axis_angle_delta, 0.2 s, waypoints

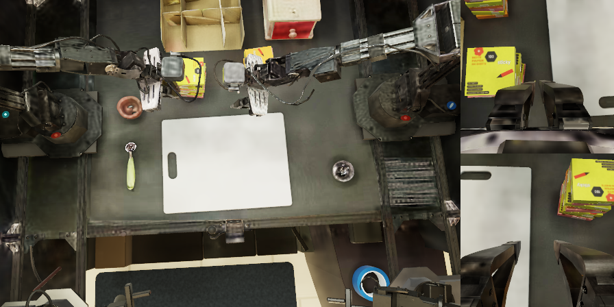R 18 -13 118, 0 61 -79, 100 2 2, 40. L 39 135 122, -2 -55 -83, -100 5 -1, 4. Camera -312 13 1002, 20 -1 -98, -5 -100 0

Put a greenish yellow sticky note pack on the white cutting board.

right position: 5.2 2.0 0.2; rotation: 0.32 0.33 -0.89 2.8; gripper: 4.0
left position: 4.7 3.5 -0.7; rotation: 0.78 0.40 0.48 3.1; gripper: 0.3
